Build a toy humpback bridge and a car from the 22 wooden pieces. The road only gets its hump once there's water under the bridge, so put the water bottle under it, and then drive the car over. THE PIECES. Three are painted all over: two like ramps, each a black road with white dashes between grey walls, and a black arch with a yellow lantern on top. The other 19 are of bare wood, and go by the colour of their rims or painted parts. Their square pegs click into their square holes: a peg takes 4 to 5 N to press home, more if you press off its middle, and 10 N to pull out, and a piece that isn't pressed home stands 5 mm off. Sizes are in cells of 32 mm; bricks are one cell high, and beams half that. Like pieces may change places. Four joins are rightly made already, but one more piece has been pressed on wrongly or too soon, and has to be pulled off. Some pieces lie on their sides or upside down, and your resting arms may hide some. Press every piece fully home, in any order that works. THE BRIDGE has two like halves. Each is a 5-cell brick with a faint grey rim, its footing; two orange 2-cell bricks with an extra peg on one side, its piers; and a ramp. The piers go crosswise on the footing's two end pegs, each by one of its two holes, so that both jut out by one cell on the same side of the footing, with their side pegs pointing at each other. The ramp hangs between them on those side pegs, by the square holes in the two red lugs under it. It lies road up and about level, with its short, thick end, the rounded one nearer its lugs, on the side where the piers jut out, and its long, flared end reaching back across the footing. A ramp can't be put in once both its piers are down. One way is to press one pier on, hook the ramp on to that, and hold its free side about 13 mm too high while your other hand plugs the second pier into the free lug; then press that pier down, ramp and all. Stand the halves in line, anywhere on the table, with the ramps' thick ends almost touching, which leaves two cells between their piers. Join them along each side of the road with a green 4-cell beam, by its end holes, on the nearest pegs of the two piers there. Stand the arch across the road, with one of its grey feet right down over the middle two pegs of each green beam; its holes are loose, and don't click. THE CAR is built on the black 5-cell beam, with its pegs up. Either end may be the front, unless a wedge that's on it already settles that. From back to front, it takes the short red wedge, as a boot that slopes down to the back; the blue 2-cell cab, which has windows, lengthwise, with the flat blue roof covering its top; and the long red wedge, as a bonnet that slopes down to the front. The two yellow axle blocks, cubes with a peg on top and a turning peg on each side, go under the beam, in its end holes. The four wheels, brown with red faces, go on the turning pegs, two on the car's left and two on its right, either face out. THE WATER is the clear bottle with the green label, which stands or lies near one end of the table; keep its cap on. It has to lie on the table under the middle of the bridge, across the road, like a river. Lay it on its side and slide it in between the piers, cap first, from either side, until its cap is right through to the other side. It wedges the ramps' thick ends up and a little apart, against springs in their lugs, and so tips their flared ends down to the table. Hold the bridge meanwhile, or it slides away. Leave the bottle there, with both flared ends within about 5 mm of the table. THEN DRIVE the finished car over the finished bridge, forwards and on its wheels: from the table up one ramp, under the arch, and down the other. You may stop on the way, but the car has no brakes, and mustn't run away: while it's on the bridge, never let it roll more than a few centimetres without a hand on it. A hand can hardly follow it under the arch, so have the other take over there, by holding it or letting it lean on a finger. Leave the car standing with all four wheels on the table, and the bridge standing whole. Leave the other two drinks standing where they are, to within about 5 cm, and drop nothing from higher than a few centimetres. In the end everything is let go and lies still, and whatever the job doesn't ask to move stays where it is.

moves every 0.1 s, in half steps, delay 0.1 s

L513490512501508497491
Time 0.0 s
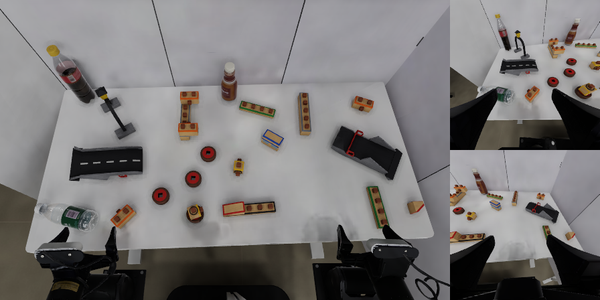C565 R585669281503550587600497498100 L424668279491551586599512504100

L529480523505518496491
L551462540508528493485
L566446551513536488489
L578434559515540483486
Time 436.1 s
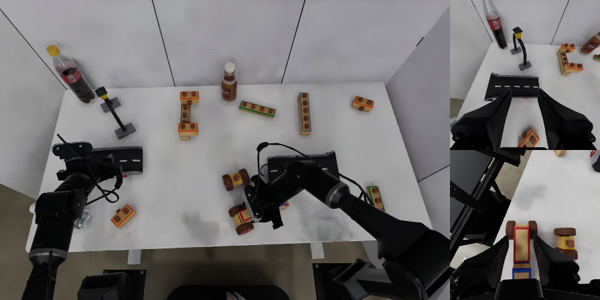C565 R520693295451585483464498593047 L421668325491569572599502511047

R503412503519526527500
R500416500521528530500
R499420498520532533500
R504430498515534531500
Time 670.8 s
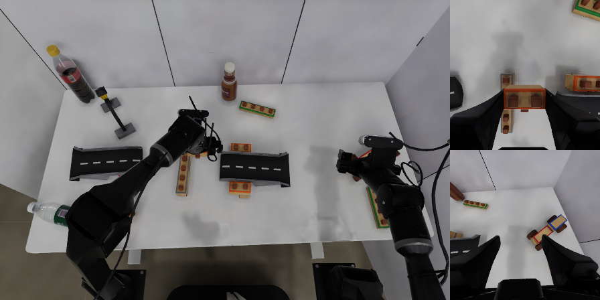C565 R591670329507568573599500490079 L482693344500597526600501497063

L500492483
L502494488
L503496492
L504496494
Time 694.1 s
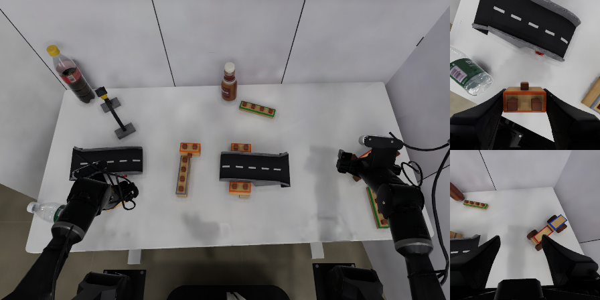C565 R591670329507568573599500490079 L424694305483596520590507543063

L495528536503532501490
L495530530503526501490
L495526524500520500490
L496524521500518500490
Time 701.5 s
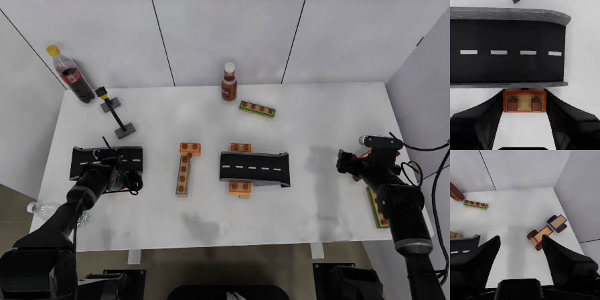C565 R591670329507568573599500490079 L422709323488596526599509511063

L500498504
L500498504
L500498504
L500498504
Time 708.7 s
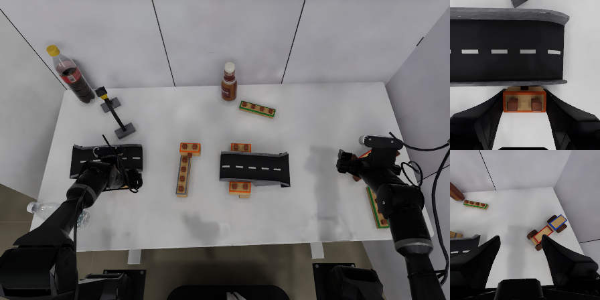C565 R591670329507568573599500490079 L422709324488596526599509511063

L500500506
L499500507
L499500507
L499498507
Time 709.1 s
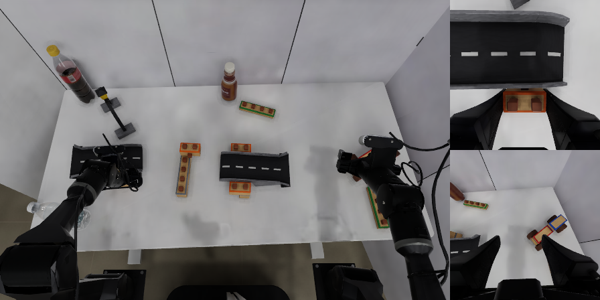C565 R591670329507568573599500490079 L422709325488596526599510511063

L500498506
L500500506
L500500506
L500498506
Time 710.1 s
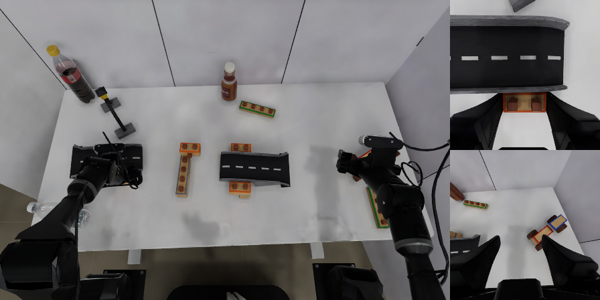C565 R591670329507568573599500490078 L421709326488596525599509511063

R430506524507478508491
R416510528506474510494
R423510523506476510500
R420510520506476510493
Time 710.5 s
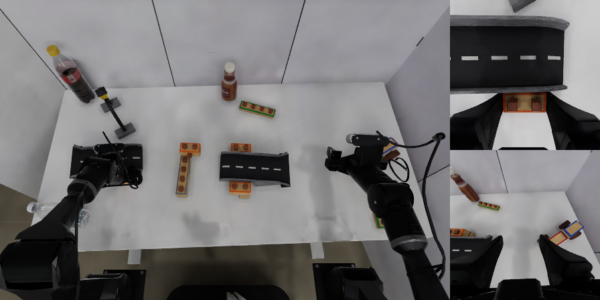C565 R581670333496565576600505501069 L421709326488596525599509511063

R414510518506474510493
R414510516506474510500
R411510510506474510493
R408510507506476510493
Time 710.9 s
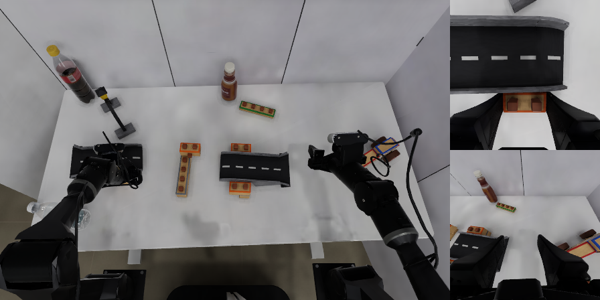C565 R567671335482562577598510515061 L421709326488596525599509511063

R411510504506476510500
R412514497504478509493
R412516491502478510494
R416518489501478508500
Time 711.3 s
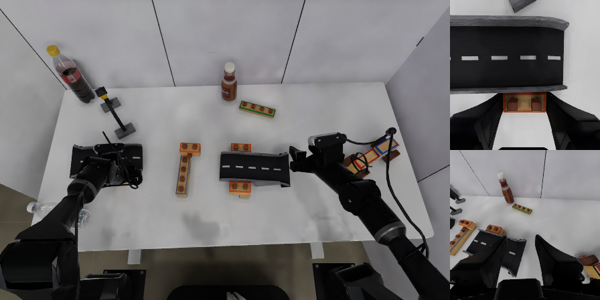C565 R553672335468557575595515528052 L421709326488596525599509511063

R421526480496478506500 L500482500503498497490
R423534471491478504500 L498462501506500493490
R429538464487478501500 L498450501507500491490
R431542457486478502500 L506442498507502491490
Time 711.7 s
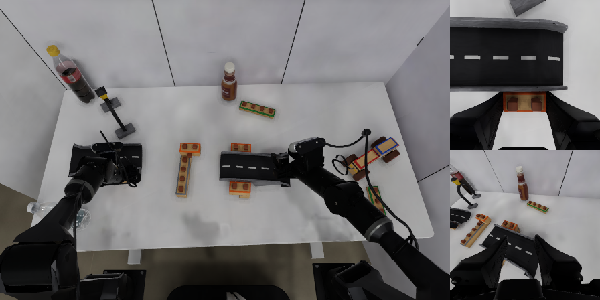C565 R540676332457558570590520539051 L421706327490596527599507512063

R431542453486478502500 L513442495506502493490
R433540452485478500500 L517442493506504493490
R455510486502490504500 L533442491507506495490
R474482517518502508500 L549442487507508495490
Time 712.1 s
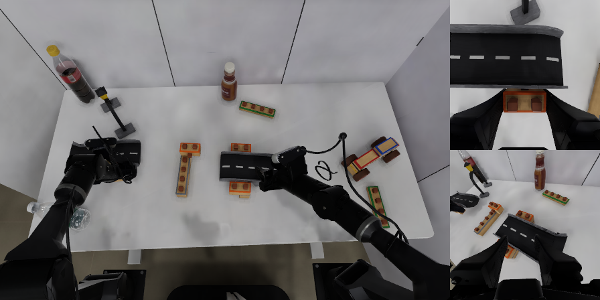C565 R529681325449562560585523548051 L422698326494596529599502512063

R491456542531512513500 L568452481506510498490
R500442552536516515500 L577460477504510498490
R500442548534516514500 L583470475502512499490
R497444540533514512500 L581474476503512501490
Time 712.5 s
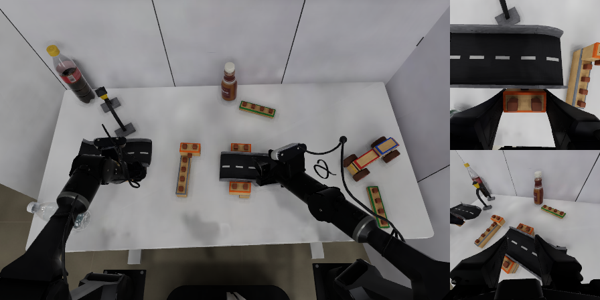C565 R528674331449547572586522547051 L434692323498595530600500506063

R474482506516502507500 L571478478503510501490
R454516478502490499500 L562480481504508500490
R440542458491482495500 L554482484504508500490
R457538468491486495500 L535484490504506500490
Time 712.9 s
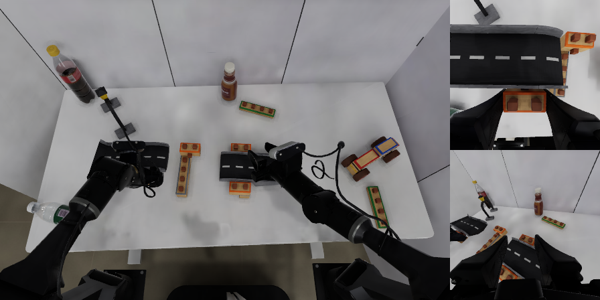C565 R523670332447538576585521548051 L446689319500596530600500500063

R459538463491488495500 L535484490504506500490
R454540456490486496500 L540484488504506500490
R445548445489482494500 L550484486504508500490
R460538460491486495500 L537486489504504500490
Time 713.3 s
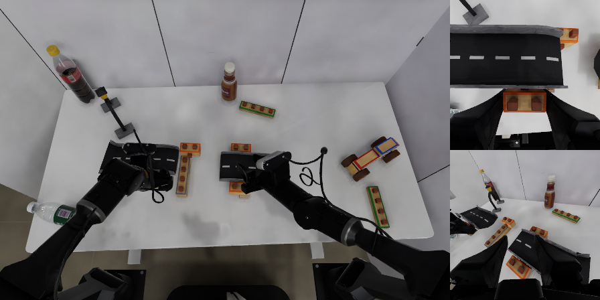C565 R516676325442543569581523554051 L453688317502595530600500496063

R459532458498488494500 L535486490503504501490
R453530452502490495500 L541488490503506501490
R442534444504488494500 L549488487503508501490
R462528459502492495500 L535494490503506503490
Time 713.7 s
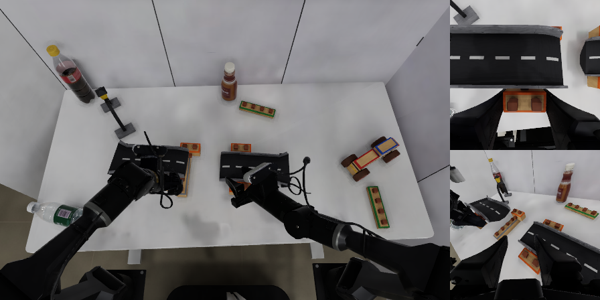C565 R508680317438545564577522559051 L460687315503595530600499493063

R467530455504494494500 L535498490503506503490
R467534445507492491500 L539502490503506503490
R462540433508490488500 L547504489503506501490
R475532454507494491500 L534502493
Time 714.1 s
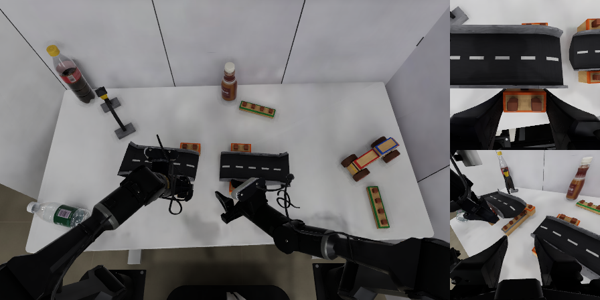C565 R502684309436545562575519564051 L466687312504595531599500489063

R482534451508494488500 L526512494503504501490
R485538441511494485500 L524524495
R484544433513492484500 L528532495503506501490
R491536452510496487500 L522528495503506501490
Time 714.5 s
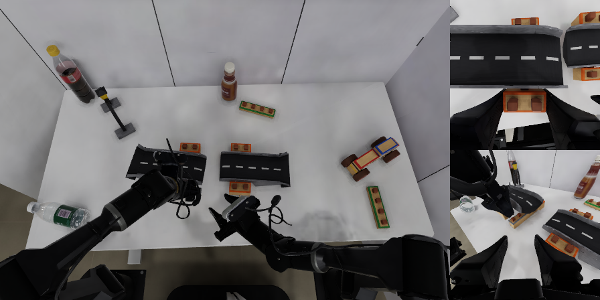C565 R498689300436546561573511568051 L471689311504595530599500488063

R498534464510496487500 L511530500
R501536470509498490500 L503530503
R501538471509498490500 L501530502
R503534475507498491500 L501526502
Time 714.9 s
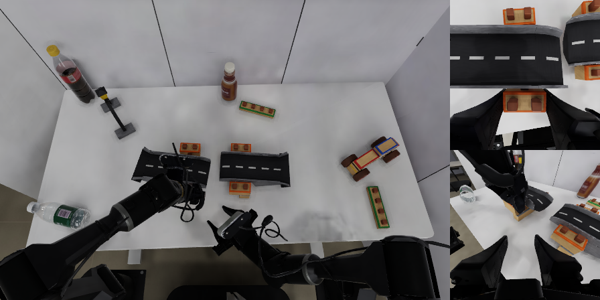C565 R497694293437546562572503570051 L473694310504595530599500486063

R503526481506498493500 L499520503
R503524490 L499512503
R502524495 L499508503
R500524496 L499506503
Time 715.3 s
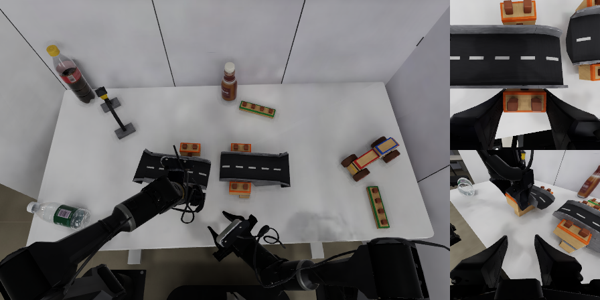C565 R497698291438547564572499570051 L473696310504595530599500486063

R500522494 L499506503
R500522494 L499504503
R498518494 L498504501
R498512494
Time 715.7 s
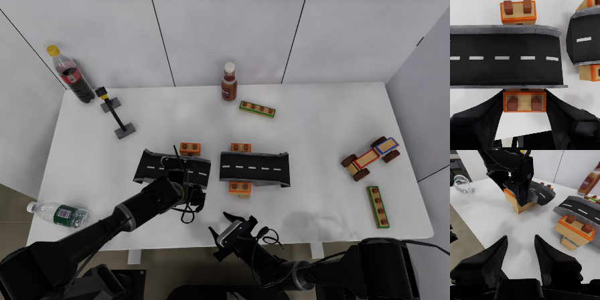C565 R498701291439547564572499569051 L473696311504595531599500486063

R498508494
R500506494
R500506494
R500506494
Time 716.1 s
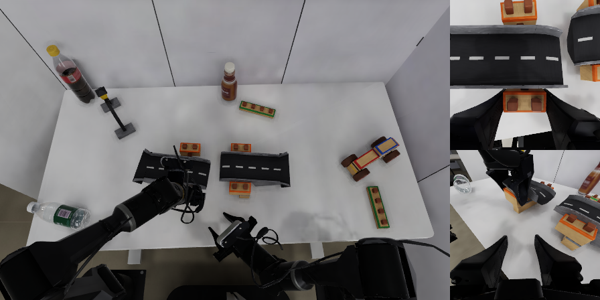C565 R497702291439547564572500569051 L473697311504595531599500486063

R500506494
R500506496
R498504496
hold
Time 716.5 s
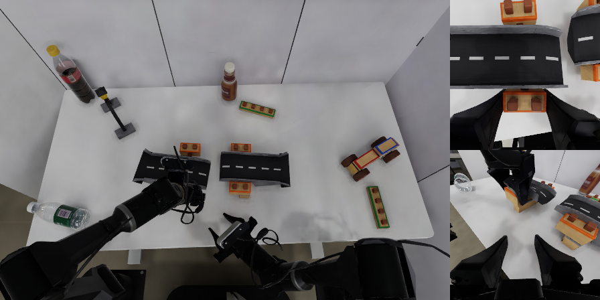C565 R497702291439547564572499570051 L473697311504595531599501485063

hold
hold
L501506502500490500490
L501512502500484500490
L501512502501486502490
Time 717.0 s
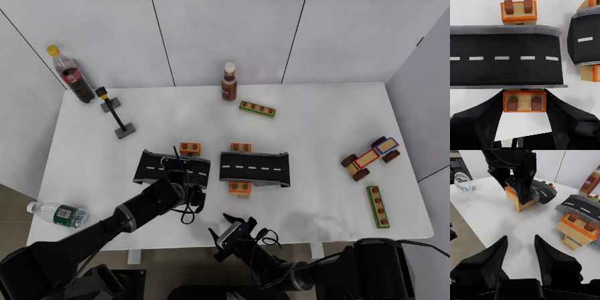C565 R497702291438547564571498570051 L473697311504595532599500488063

L500508504501492502490
L500504506
L499502507
L499502509
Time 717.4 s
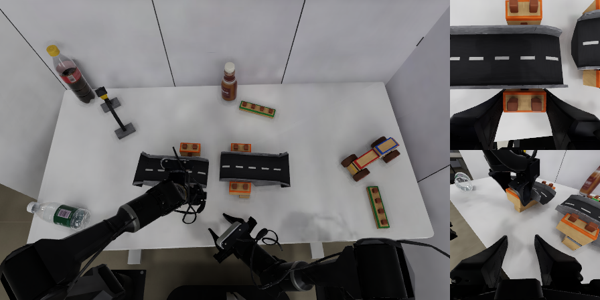C565 R497702291438547563571498570051 L473698311502595532600501492063

L501500513
L502500514
L502498516
L502496516
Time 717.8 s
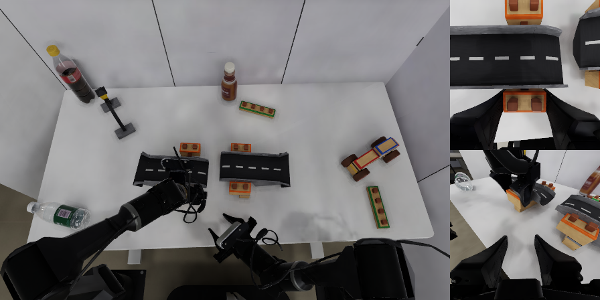C565 R497702291438547563571498570051 L473699311501595532600502493063

L502496514
L502496510
L503496507
L503496507
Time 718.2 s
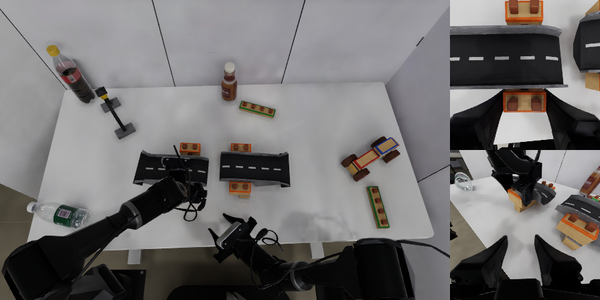C565 R497702291438547563571498570051 L473699312501595532600502492063

L503496507
L501496508
L501496508
L503496507
L503496507
L503496507
L503496507
L502496506
L500496504
L500498504
L502498504
L502498504
L502498504
L502498504
L502498504
L502498504
hold
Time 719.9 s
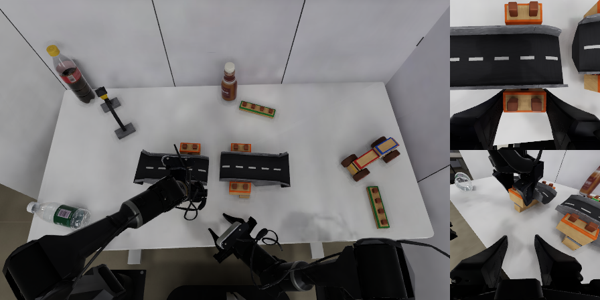C565 R497702291438547563571498570051 L473698313501595532600502492063

hold
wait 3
L498502490
L500504483
L497504477
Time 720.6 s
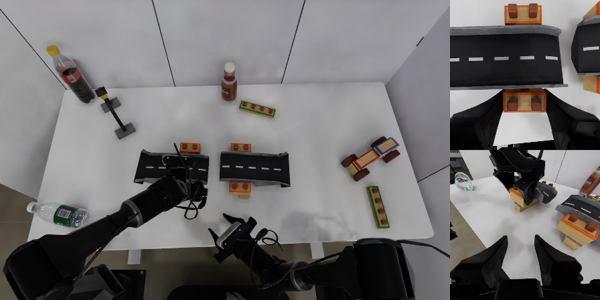C565 R497702291438547563571498570051 L473698313501595532600501492063

L496504480
L495502489
L495500498
L496500502
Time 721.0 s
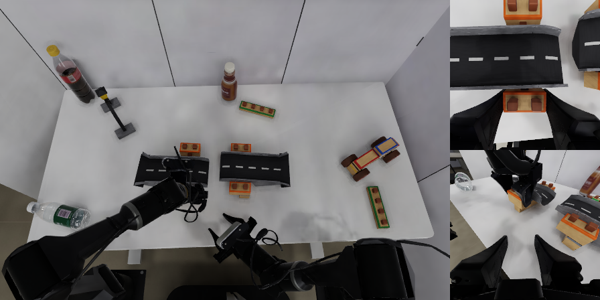C565 R497702291438547563571498570051 L474699312501595532600501493063

L495500504
L496500506
L497498508
L499498509
L502498510
L501500508
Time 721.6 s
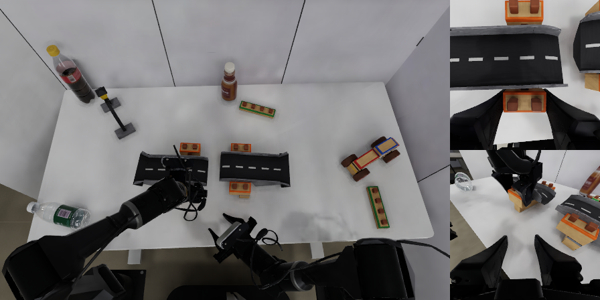C565 R497702291438547563571498570051 L473699313501595532600501493063

L500500504
hold
hold
hold
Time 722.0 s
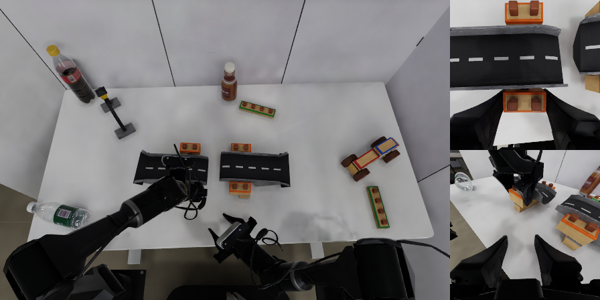C565 R497702291438547563571498570051 L473699313501595532600502492063

L501500491
L502500484
L499502481
L498502486
L498500494
L498498501
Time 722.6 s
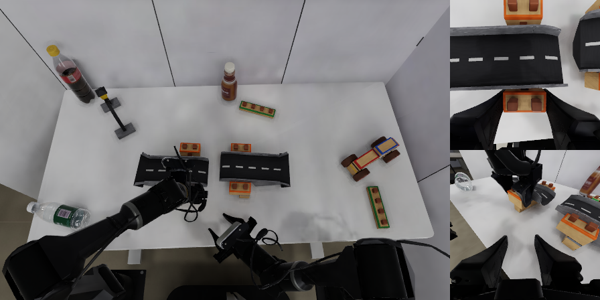C565 R497702291438547563571498570051 L473699312501595532600501493063

L498498505
L499498507
L499498509
L500498511
L502498510
L501498508
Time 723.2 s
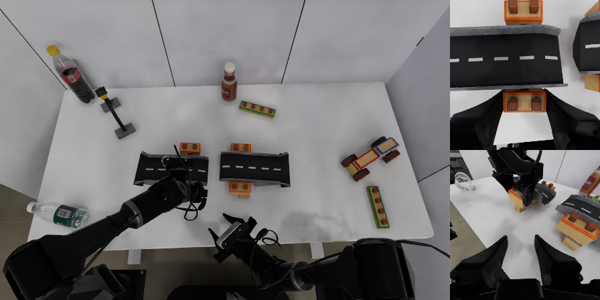C565 R497702291438547563571498570051 L473699313501595532600501493063

L502500504
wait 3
L502500504
L502500504
L502500506
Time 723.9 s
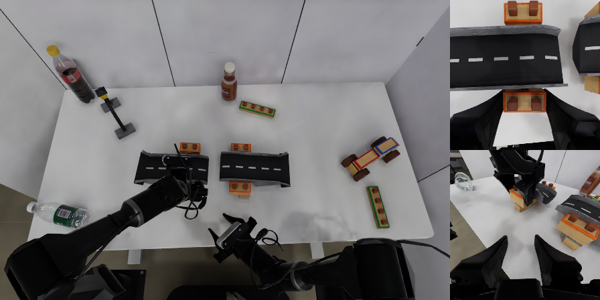C565 R497702291438547563571498570051 L473699314501595532600501493063

L500498506
L501498508
L501498508
L502498506
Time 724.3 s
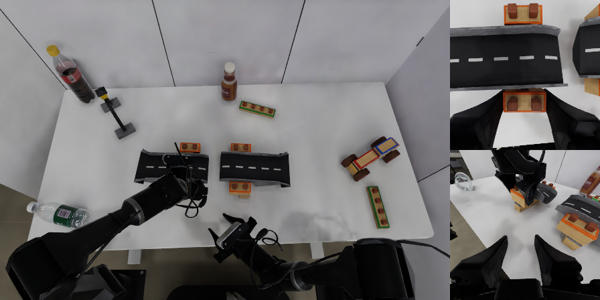C565 R497702291438547563571498570051 L473699315501595532600502493063

L502500506
L502500506
L500500506
L500498506
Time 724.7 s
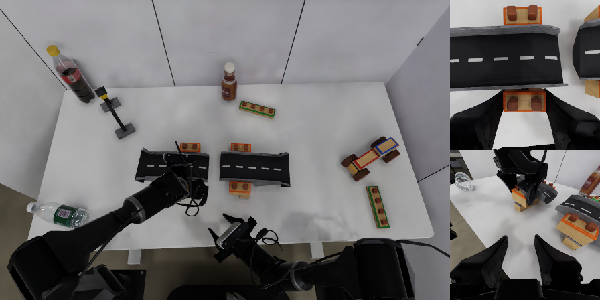C565 R497702291438547563571498570051 L474699316501595532600502492063

L500498506
L500498506
L500498506
L500498506
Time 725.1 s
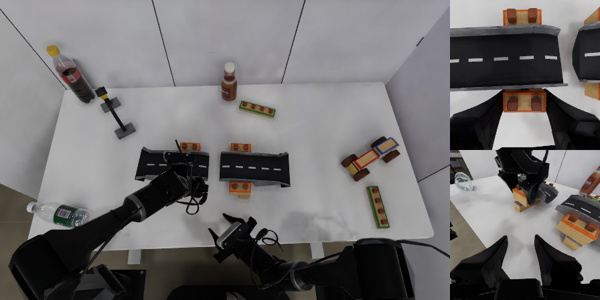C565 R497702291438547563571498570051 L474699316501595532600502492063

L500498506
L500498504
L502498504
hold
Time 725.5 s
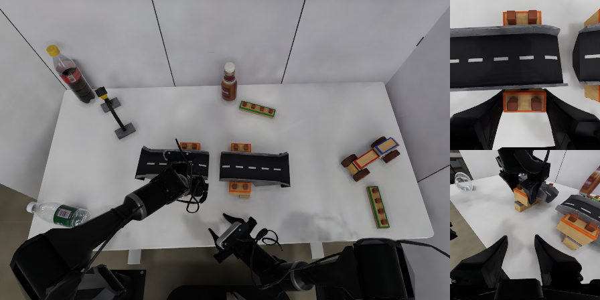C565 R497702291438547563571498570051 L474699317501595532600502492063

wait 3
L498498501491500499490
L498498501485500500490
L497498499481500501490
L495500493482500503490
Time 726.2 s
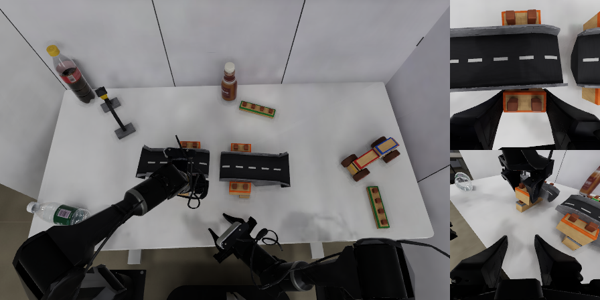C565 R497702291438547563571498570051 L474698318502596528600500492063

L492504490486498503490
L491504489491494504490
L492504490494494502490
L492504490495496504490
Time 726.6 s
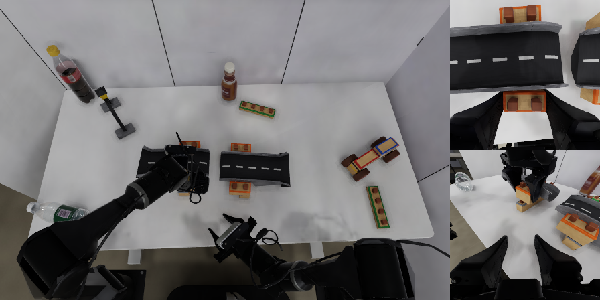C565 R497702291438547563571498570051 L474698319502597523600500493063

L494504490495496504490
L494504490495496504490
L493504492
L493504492
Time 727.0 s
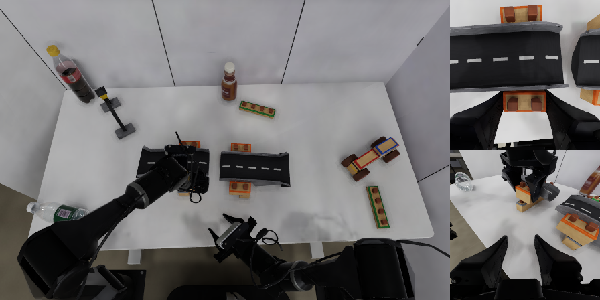C565 R497702291438547563571498570051 L474698319502597523600500494063

L493504492
L493506492
L493504492
L493504492
L493504492
L493504494
L493504492
L493504492
L496506495496496502490
L496506495495494504490
L496508495495494504490
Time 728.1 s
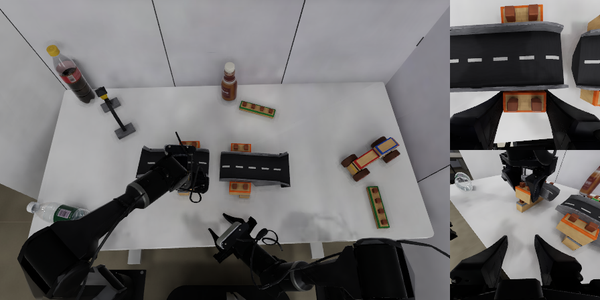C565 R497702291438547563571498570051 L474698318501597523600500495063

L496508495
L496508495
L496506495
L496506495
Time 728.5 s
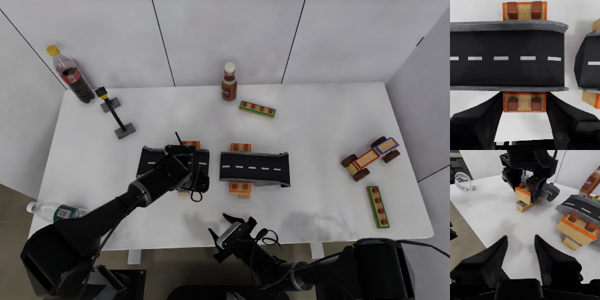C565 R497702291438547563571498570051 L474699318500598521600501497063

L494504496
L494504496
L496504495
L496504495
L496504495
L496504495
L496504495
L496504495
L497502497
L497502497
L497502497
L497502497
L497502497
L497502497
L497502497
L497502497
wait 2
L499502498502500499490
L501502497
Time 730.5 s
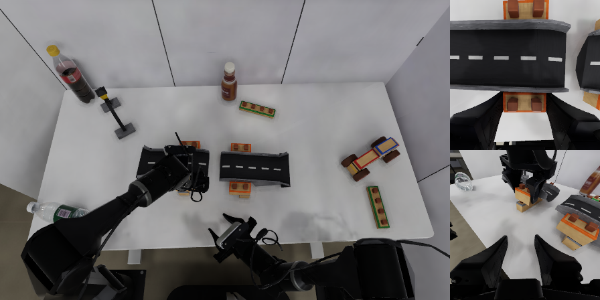C565 R497702291438547563571498570051 L474699318499598521600501498063

hold
L504502498
L504502498504500498490
L504504498
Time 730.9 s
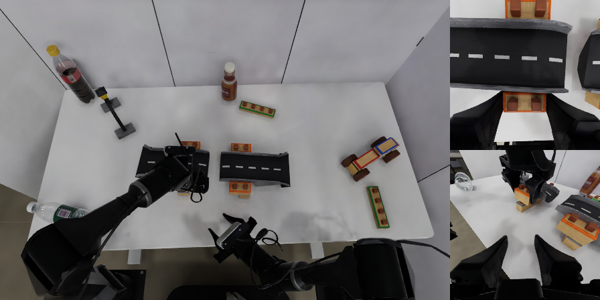C565 R497702291438547563571498570051 L473699318499598521600502498063

L504504498
L504506498504500498490
L504506498
L504508498506500498490
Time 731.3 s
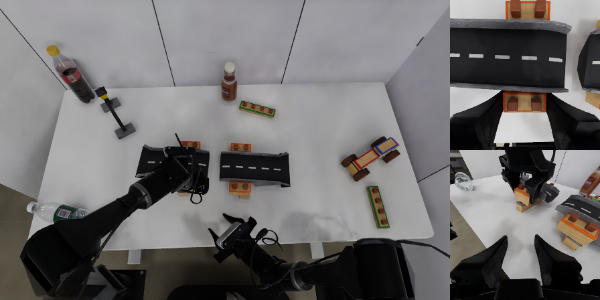C565 R497702291438547563571498570051 L473699318498597523600502498063

L504510498
L504512498506500498490
L504514498
L504516498
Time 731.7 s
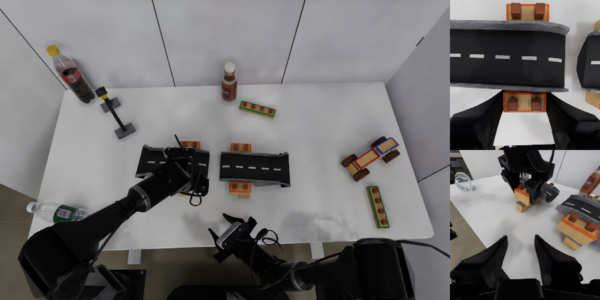C565 R497702291438547563571498570051 L473699318499597526600502498063

L503516497
L503516497
L503516497
L503516497
